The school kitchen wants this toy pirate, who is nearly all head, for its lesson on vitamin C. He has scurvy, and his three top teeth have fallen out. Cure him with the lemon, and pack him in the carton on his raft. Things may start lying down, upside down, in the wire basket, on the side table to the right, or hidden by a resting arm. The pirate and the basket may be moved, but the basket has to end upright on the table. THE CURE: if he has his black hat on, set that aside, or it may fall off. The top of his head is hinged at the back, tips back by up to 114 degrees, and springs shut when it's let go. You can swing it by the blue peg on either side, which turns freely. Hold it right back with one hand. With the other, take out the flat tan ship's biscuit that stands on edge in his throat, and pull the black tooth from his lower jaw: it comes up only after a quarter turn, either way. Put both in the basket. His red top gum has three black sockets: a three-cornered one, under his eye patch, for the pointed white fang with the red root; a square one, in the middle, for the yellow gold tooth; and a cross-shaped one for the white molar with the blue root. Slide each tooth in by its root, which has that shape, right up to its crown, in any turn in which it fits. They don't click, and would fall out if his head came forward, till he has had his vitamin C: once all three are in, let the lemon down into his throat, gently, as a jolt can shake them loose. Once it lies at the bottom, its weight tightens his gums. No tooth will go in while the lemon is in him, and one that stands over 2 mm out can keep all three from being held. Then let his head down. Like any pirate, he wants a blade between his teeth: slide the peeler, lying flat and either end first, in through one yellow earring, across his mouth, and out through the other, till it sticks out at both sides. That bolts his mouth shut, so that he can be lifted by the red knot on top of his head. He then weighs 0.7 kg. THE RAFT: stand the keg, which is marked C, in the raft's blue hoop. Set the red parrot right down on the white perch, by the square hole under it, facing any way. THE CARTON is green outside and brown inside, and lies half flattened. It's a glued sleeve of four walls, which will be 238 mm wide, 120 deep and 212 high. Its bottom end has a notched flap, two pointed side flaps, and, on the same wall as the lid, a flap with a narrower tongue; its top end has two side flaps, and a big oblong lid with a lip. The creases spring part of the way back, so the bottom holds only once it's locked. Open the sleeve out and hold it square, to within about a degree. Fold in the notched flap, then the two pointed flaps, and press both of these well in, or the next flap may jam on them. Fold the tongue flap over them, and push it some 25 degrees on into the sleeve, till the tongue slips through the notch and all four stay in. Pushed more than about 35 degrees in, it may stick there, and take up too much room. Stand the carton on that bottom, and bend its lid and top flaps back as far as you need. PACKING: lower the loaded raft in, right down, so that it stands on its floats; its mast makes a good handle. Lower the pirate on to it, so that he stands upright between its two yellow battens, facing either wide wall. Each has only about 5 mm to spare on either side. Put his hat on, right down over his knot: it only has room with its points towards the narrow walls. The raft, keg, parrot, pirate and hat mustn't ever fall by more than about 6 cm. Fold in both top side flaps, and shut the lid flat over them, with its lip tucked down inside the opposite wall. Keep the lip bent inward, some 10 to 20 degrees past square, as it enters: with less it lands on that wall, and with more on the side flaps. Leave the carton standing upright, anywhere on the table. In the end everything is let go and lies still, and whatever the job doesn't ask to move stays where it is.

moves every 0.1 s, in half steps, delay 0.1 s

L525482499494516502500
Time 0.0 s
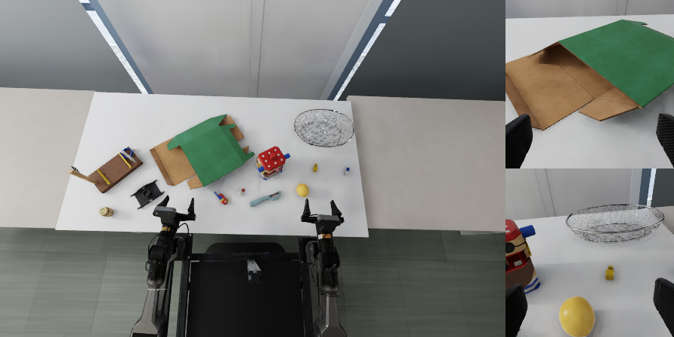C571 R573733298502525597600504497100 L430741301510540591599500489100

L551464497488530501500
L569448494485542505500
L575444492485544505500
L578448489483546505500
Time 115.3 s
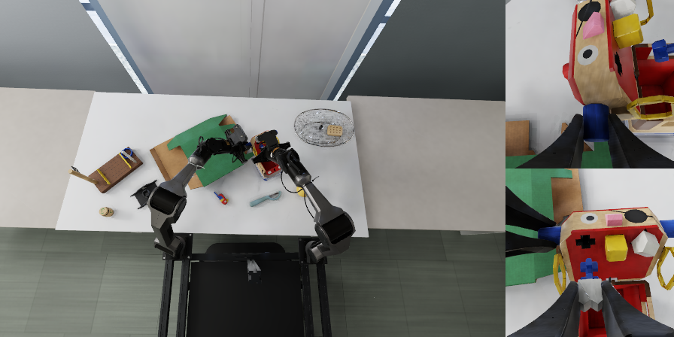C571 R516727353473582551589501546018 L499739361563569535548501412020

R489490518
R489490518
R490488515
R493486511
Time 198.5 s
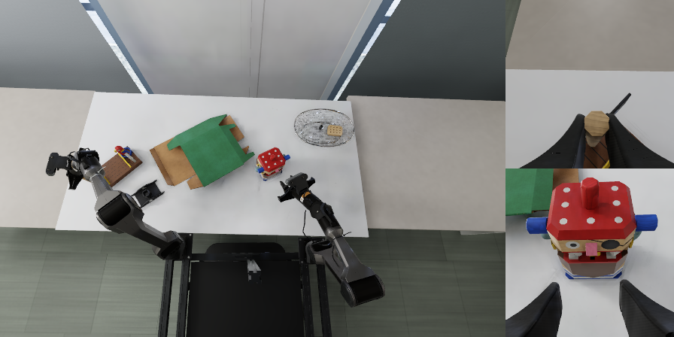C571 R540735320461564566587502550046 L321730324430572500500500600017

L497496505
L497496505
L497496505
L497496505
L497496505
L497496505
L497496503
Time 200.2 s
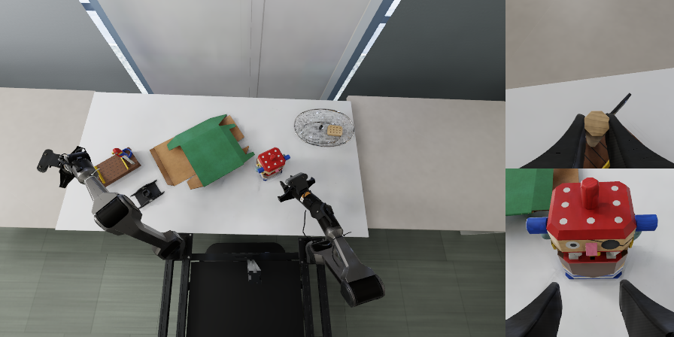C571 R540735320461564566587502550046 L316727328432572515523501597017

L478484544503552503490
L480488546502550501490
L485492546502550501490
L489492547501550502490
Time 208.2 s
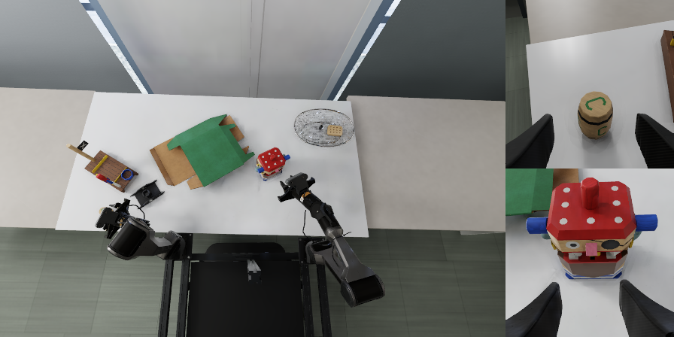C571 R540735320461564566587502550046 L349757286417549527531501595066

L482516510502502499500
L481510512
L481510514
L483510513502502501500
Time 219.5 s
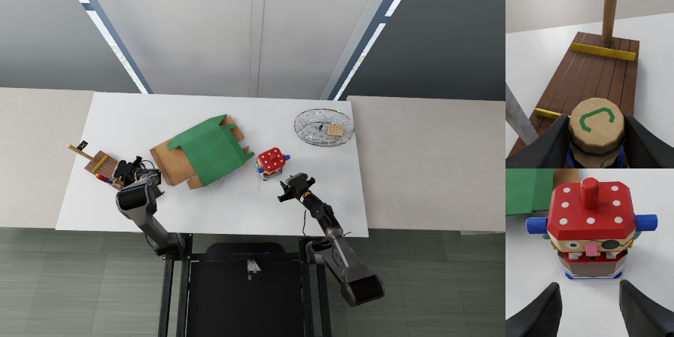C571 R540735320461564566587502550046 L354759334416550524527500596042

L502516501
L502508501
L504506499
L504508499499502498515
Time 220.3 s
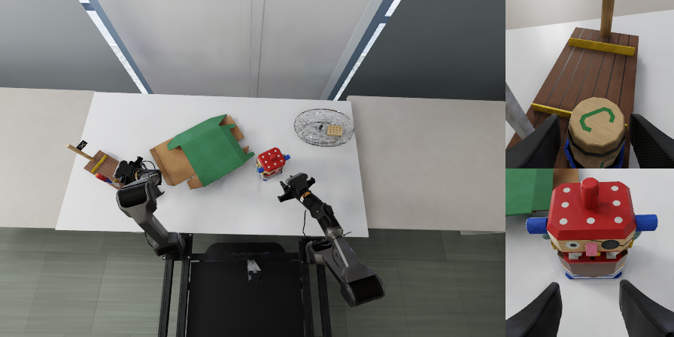C571 R540735320461564566587502550046 L354760335416549524528499596056

L504506499
L504506499
L504506499
L503506497
L503506497
L503504497
L504504499
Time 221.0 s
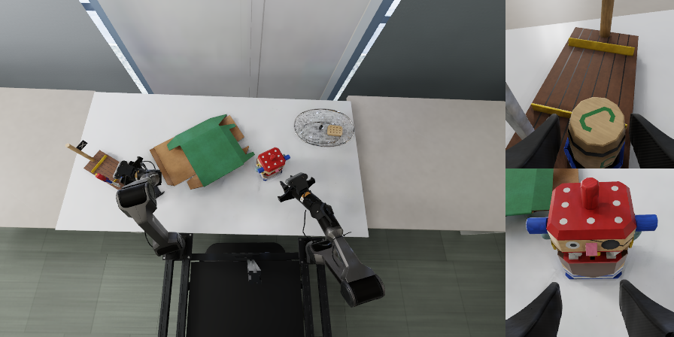C571 R540735320461564566587502550046 L354761335417549525528499596056

L504504499
L504504499
L504504499
L504504499
L504504499
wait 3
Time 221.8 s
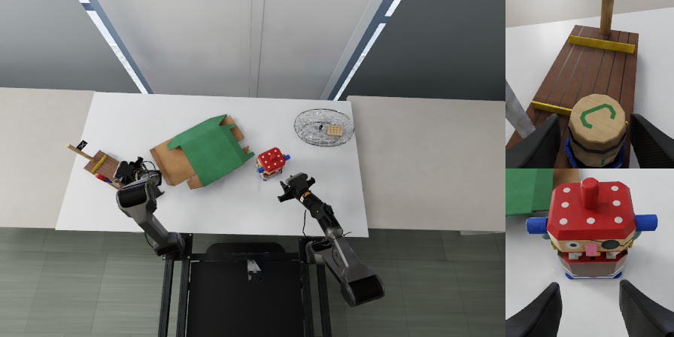C571 R540735320461564566587502550046 L354761334417550525528499596056

hold
R485486521502502499500
R471472544504504499500
R469470551504506501500
R470474555504508501500
R473480550504506499500
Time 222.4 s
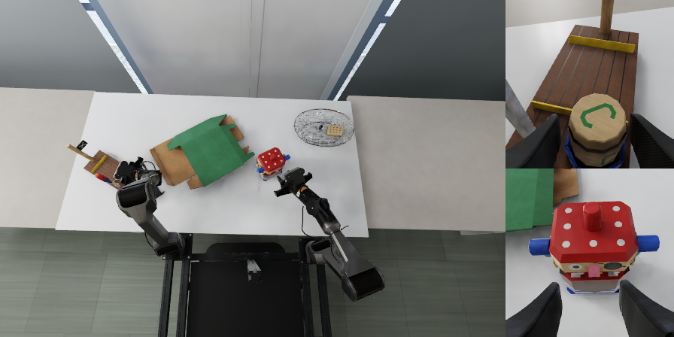C571 R535731327462563567588502547046 L354761334417550525528499596056

R474482547504506499500
R478484540
R485490527
R488498522
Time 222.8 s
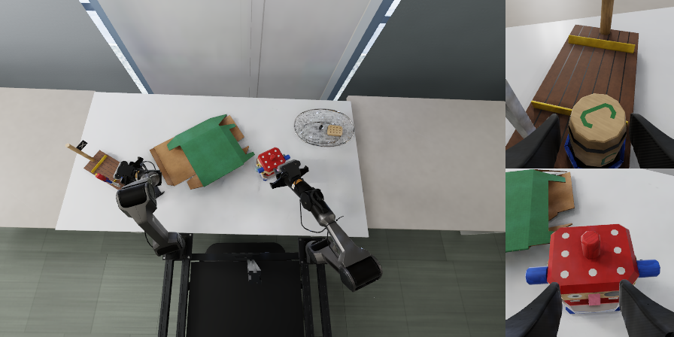C571 R532728333465563569589502545046 L354761334417550525528499596056

R487504520
R488506522
R488506522
R488504522504500501500
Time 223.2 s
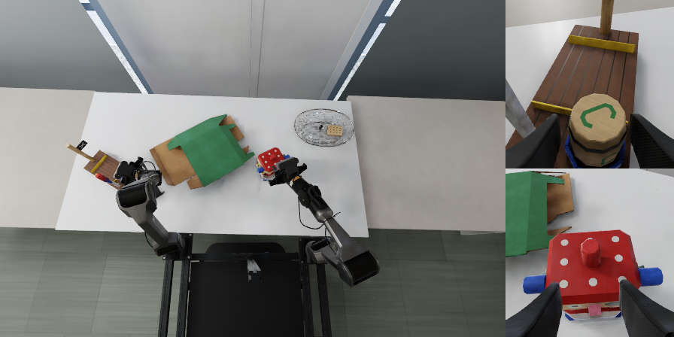C571 R531730336465564569590501544046 L354761334417550525528499596056

R487504520
R487502520
R490502515
R493500511
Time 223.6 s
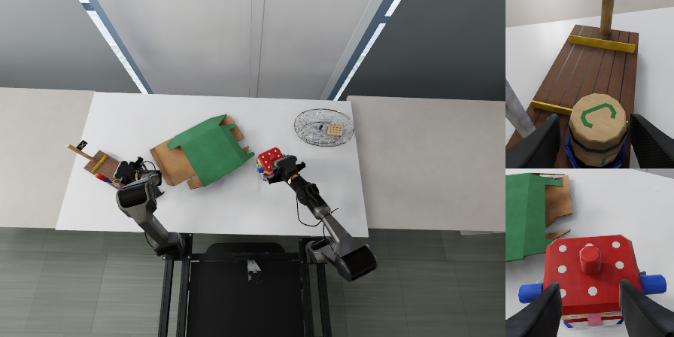C571 R530730338465563569590501544046 L354761334417550525528499596056

R493498506
R495498506
R495498506
R495498506
R495498506
R495498506
R495498506
R495498506
R495498506
R495498506
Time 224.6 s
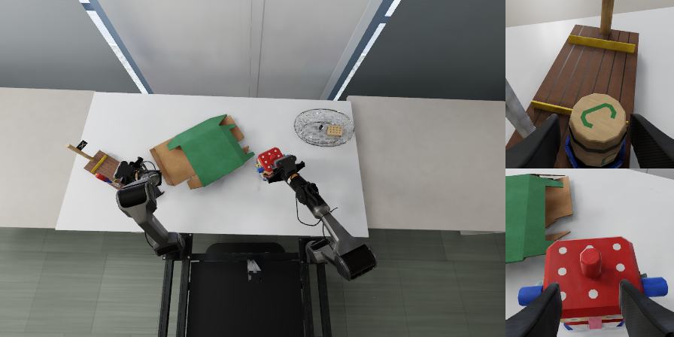C571 R530730338465563570590501544046 L354761334417550524528499596056

R497498503
hold
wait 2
R494510516
R490516530500498500500
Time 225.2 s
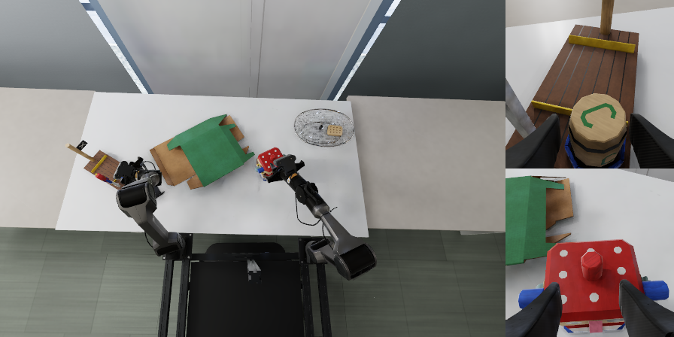C571 R529731340464562570589501545046 L354761334417550525528499596056

R488516531
R489514526
R495512525502498499500
R497512524
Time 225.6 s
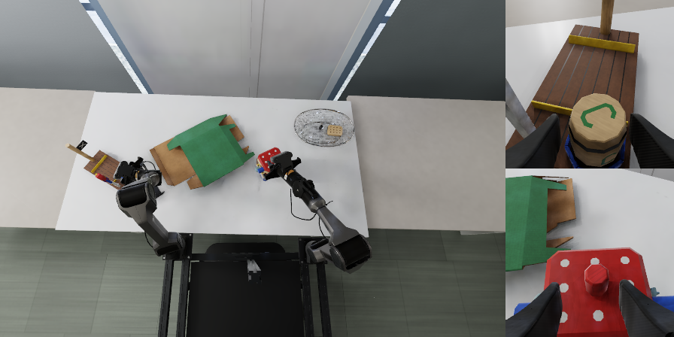C571 R526733343463562569588501547046 L354761334417550524528499596056

R500512521
R502508514
R501508512
R500508513
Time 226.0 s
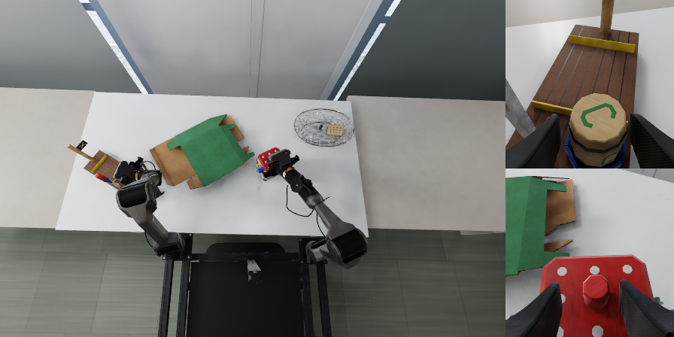C571 R525735346463562569588500547046 L354761334417550524528499596056

R498510515
R499508511
R500506506500500500460
R501502504500500500460
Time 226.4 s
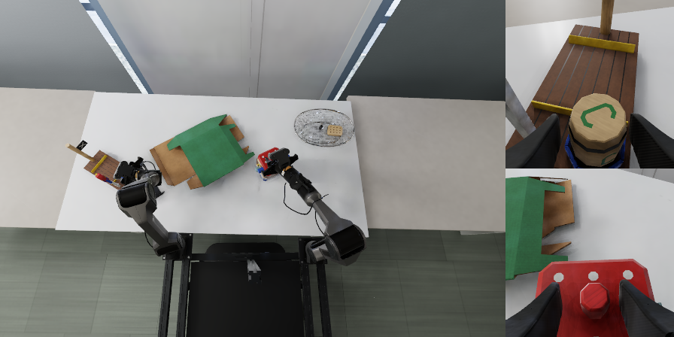C571 R525736348463562569588500547031 L354761334417550524528499596056

R502502501498500501469
R499500498498498501481
R499500498498498501481
R498500499498498501481
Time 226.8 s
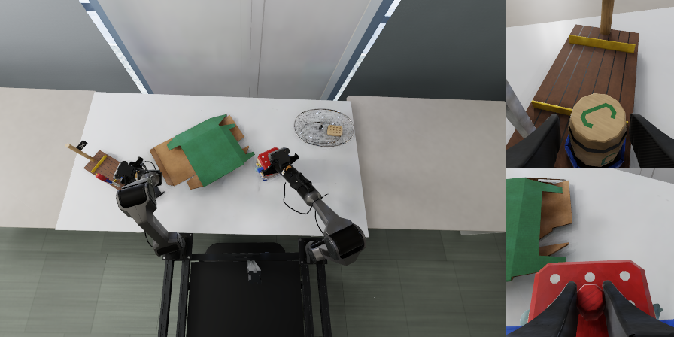C571 R525736348463562570589500546020 L354761334417550524528499596056

hold
hold
hold
hold
hold
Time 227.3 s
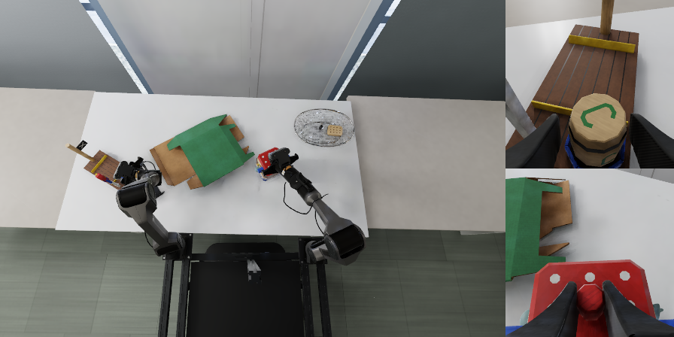C571 R525736348463562570589500546020 L354761334417550524528499596056

hold
hold
hold
hold
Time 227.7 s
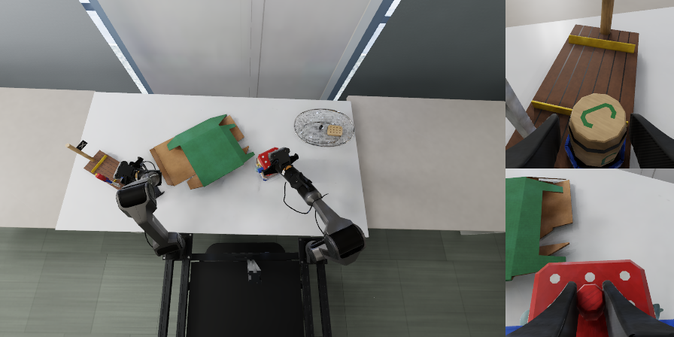C571 R525736348463562569588500547020 L354761334417550524528499596056

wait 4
R499486496 L525486493
R499470496 L550472485
R499466496 L550470485
R501452498 L546472493509512495500
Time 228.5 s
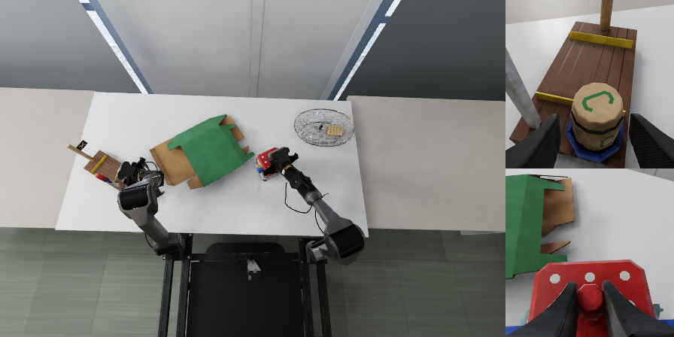C571 R525736347463565567588500548020 L360759333418551525528498596056

R502438499505502503490 L542474500516524489500
R502424501507502504490 L540484509522532481500
R502412506510504505490 L535492519522536477500
R530410516515512508490 L529496521521536471500
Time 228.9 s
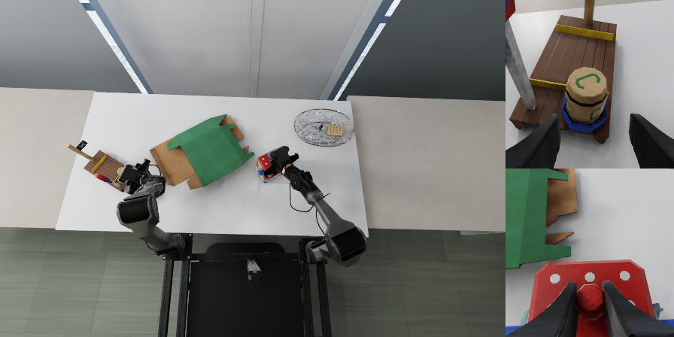C571 R525735344464571561587502549020 L366756333427555541541487590056

R557398531524522510490 L530498523518536470500
R551402537528518510490 L522498517510526478500
R559410539529522508490 L523498514504524480494
R569418536529524508490 L522498512501524481494
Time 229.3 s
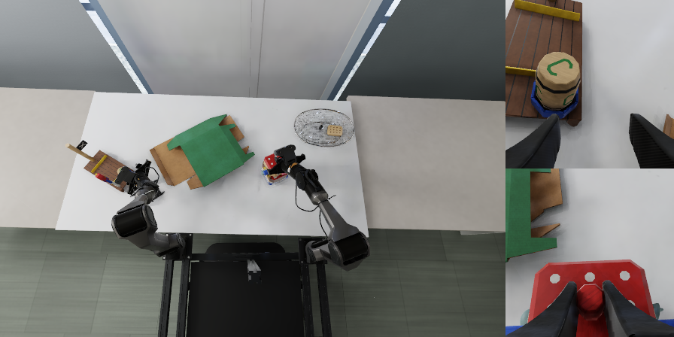C571 R533732345470572562591502542020 L370756335443561555551474582054

R570424531528524509490 L522498512501522481488
R579430527527524507490 L523496514494520479488
R582436522526526505490 L522494517489516478488
R587438518526526503490 L522492518484514475491
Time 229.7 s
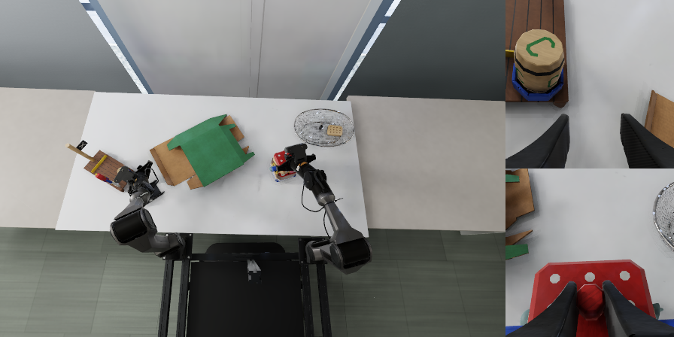C571 R546730346478571566595502530020 L375758337459570559556469577038

R590436515526528505490 L522494517482512474495
R582434515526526505490 L519494513483510478500
R563434517526520503490 L514494511487508483500
R545434518526516503490 L509496508490506488500
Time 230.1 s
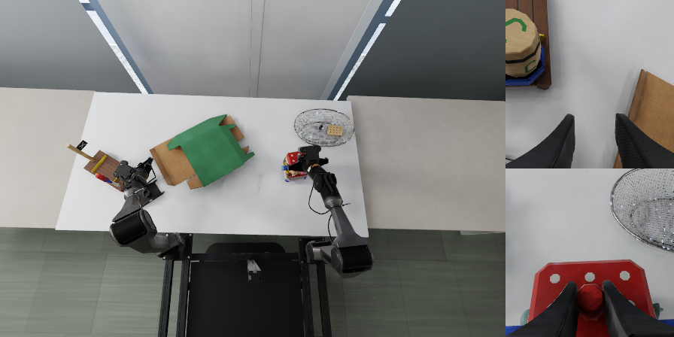C571 R559730346487572569598501518020 L378757339472580553556469576033

R558436512528520502490 L509496510486512489500
R575438505527526500490 L512500511482518489500
R579438506527526500490 L512500511482520489500
R584438502527528498490 L513502509480524489500
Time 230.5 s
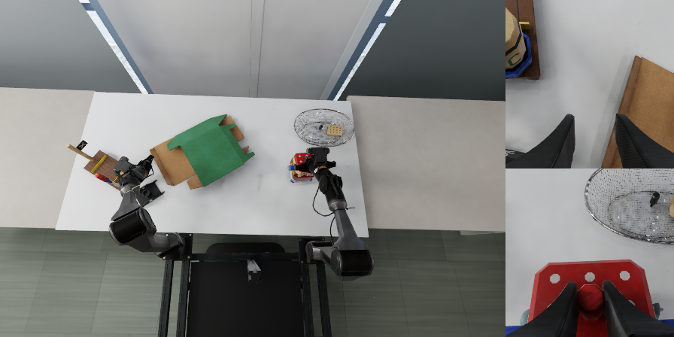C571 R569731343495572569600501505020 L381757340483586547561471574033

R587436499529528498490 L515502508480528489500
R579436498527526498490 L513502509483526491500
R581438493526526496490 L515502508484526488500
R584440488526528496490 L515502508485528486500
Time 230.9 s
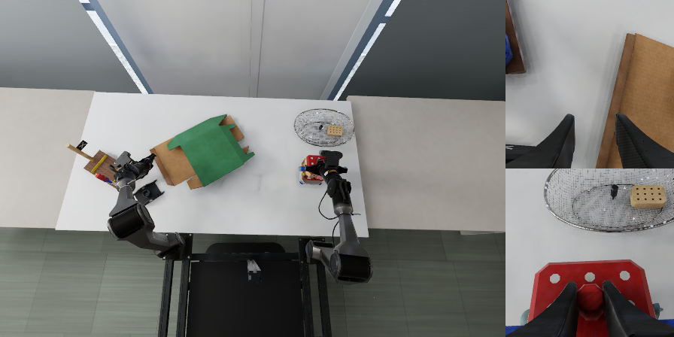C571 R580730340503572570600501493020 L384758341494591541569474568033

R578442489525526495490 L513500509486526487500
R579442485525528495490 L515502508487528485500
R580442481525530493490 L515504510487530485500
R575442480525528493490 L513504509490528486500
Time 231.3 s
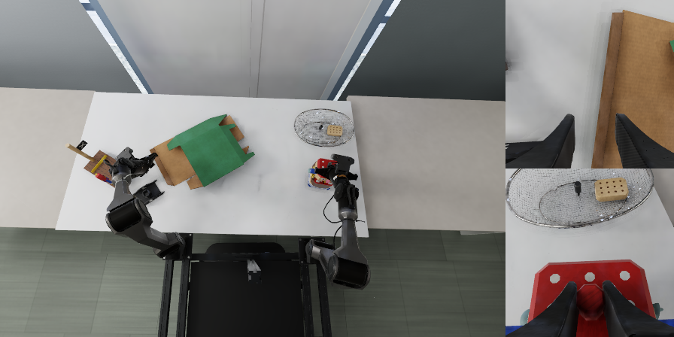C571 R592730335514571569598501479020 L386758342507594533576473559033

R576444475525528493490 L514518513490524488500
R577448471524530491490 L517530516492520488500
R566448476524526491490 L515532514493516490500
R549460490524518491490 L510520512496510495500
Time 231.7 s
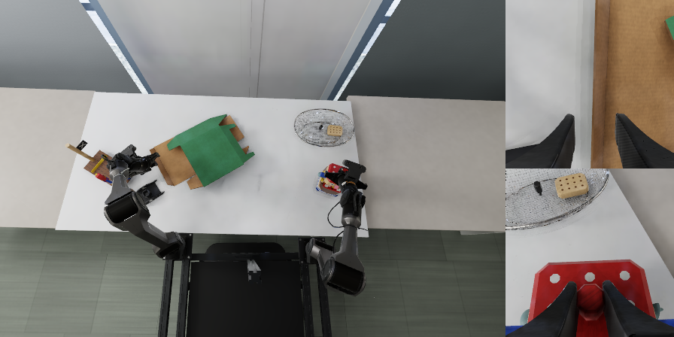C571 R603731326525572565593501463020 L388763343517595527581471552033

R537472499524512489490 L505506509
R526478511526508488490 L502498508
R522476518528506488490 L502498508
R520470525528504488490 L502498508
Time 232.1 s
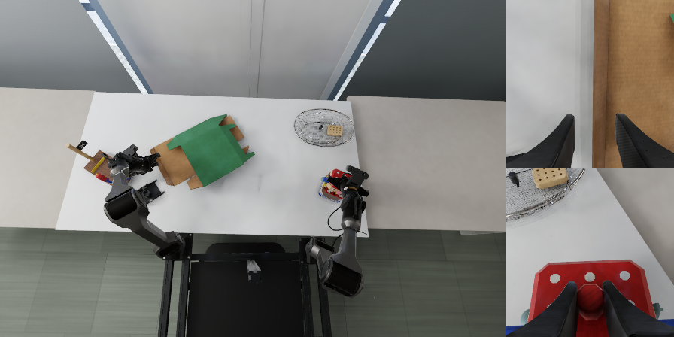C571 R605735324528571564592500460020 L388764344517595526581471551033

R518474524524502489490 L502498508
R517480522521502492490 L502498508
R516478518519502492490 L502498508
R515482516517504493490 L502498506
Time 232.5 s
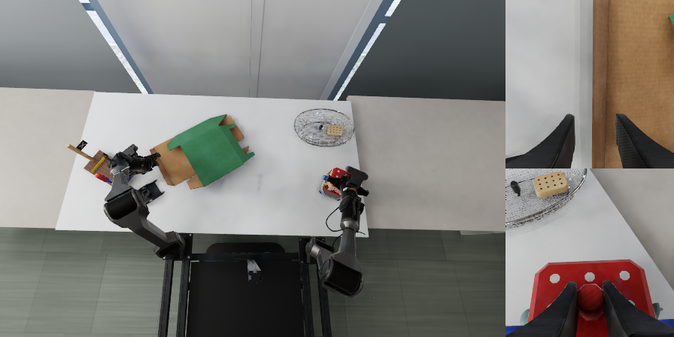C571 R605736325528568568592500461020 L388764344517595527581471551033

R514488513515506494490
R514494513515506494490
R512498511513504494490
R511496509511504495490
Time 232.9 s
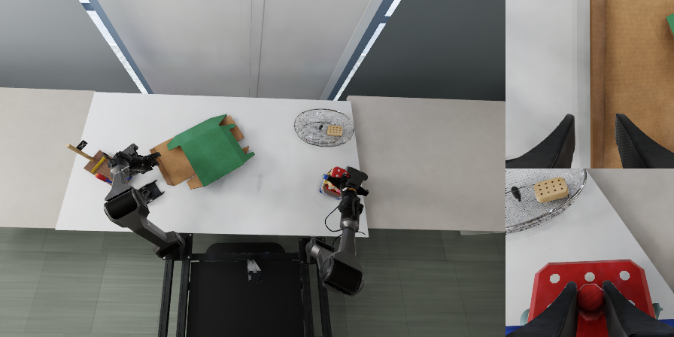C571 R606736326530565570592500460020 L388763345517595527582471550033

R511496507509504495490
R510494505508504498490
R510494505508504498490
R510494505508504498526
